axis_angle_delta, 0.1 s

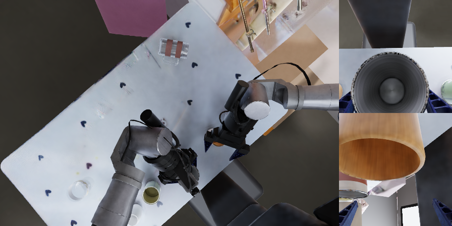R 193 -119 143, -34 58 -75, -86 -51 0, 97. L 233 18 210, -69 0 -72, -1 100 0, 78. Camera 407 -54 930, 4 -3 -100, -65 -76 0

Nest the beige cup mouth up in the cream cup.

right position: 0.0 0.0 0.0; gripper: 9.8
left position: 0.1 0.1 -1.9; rotation: 0.90 -0.39 0.19 0.1; gripper: 3.7
